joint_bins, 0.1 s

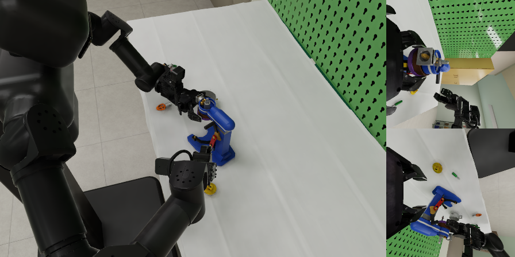R joints -38 -66 64 -113 40 -19 32, 418 -141 168, 37 56 -74, 21 72 66, 66. L joints -38 47 -89 -81 55 -39 -9, 473 66 165, 56 -83 0, -83 -56 1, 72. Camera 242 -662 1050, 14 60 -79, 97 -23 0

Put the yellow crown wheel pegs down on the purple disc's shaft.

129 130 128 131 118 133 134 160 128 128 128 128 128 128 128 145
